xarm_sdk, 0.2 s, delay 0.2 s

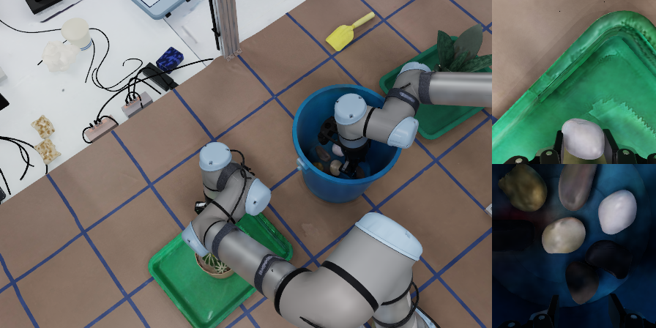R 436 -26 67, -20 -11 -97, 31 -95 4, 50. L 546 385 56, -18 18 -97, -66 -75 -1, 39. Camera 158 520 1454, 32 -20 -93, -61 -79 -4
right.set_servo_cartesian([435.8, -25.6, 67.3, 177.4, 12.6, 17.3])
right.set_gripper_position(483)
left.set_servo_cartesian([546.5, 385.1, 56.4, -179.2, 14.7, -41.1])
left.set_gripper_position(378)

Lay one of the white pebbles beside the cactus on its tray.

right.set_servo_cartesian([435.5, -25.7, 60.6, 177.5, 12.7, 17.3])
right.set_gripper_position(475)
left.set_servo_cartesian([544.4, 386.4, 48.7, -179.5, 14.9, -41.1])
left.set_gripper_position(4)
